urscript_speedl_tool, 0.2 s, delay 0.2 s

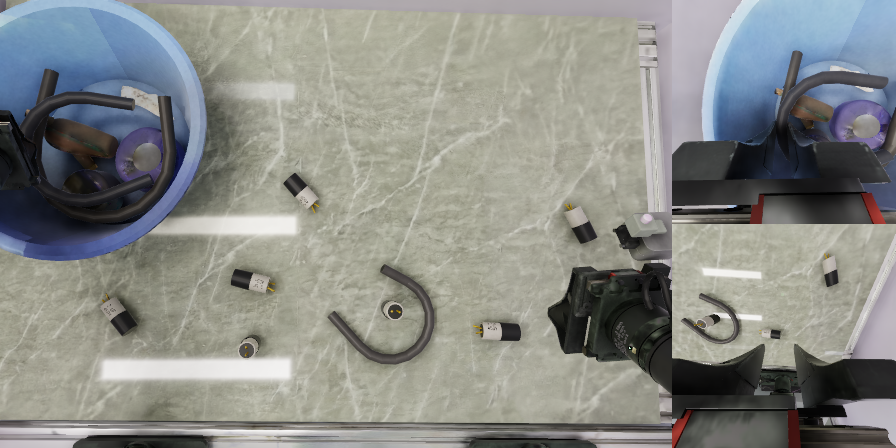R 314 523 -55, -3 91 41, 100 0 7, 47. L -426 586 167, -18 64 75, 98 20 6, 19. Camera 701, 3 99 10, 100 -3 0

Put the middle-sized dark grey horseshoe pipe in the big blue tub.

speedl(in_tool([0.000, 0.000, 0.000, 0.00, 0.00, 0.00]), a=5) # right
rq_move(113) # right
speedl(in_tool([0.000, 0.000, 0.000, 0.01, 0.01, -0.01]), a=5) # left
rq_move(255) # left
